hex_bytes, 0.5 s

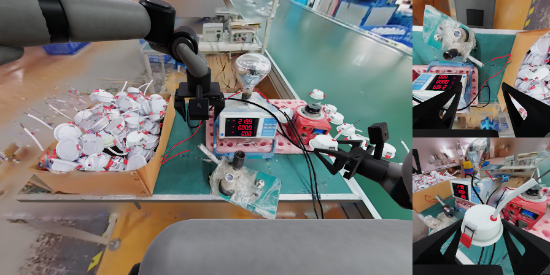R 350 377 325, -54 25 81, 84 12 53, 74. L -19 300 373, -1 100 -1, -100 -1 -3, 79. Base. Camera 556, 0 72 70, 100 0 0

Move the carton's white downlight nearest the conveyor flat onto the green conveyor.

726ADC61C51279B90C66C7B3A7082481D8036431F9800800800
